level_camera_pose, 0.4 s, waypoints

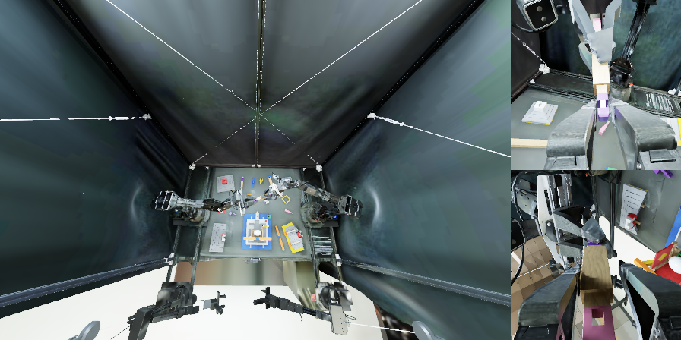R 60 872 227, -86 45 -25, 48 88 -5, 34. L 15 894 216, 98 4 20, 20 -16 -97, 9. Camera 1234, 1 90 43, 100 -1 0
R515718307414545475548588495034 L504724304598504520520484403009

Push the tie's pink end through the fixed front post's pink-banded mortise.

R521716308415546475548587495035 L504724304598505520520484403000
